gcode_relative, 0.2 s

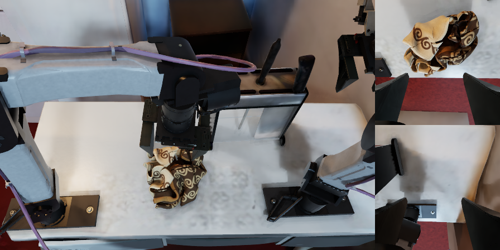R 203 -412 210, 33 1 -95, 0 -100 -1, 87. L 81 21 140, 20 6 -98, -10 -99 -8, 86. Camera -200 18 653, 56 -5 -82, -5 -100 3

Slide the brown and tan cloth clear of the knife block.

T1 G91 G1 X0.0 Y0.0 Z0.0 A0.0 B0.0 C0.0 S87.0
T2 G91 G1 X-2.8 Y1.2 Z-4.3 A1.1 B1.0 C2.3 S87.0
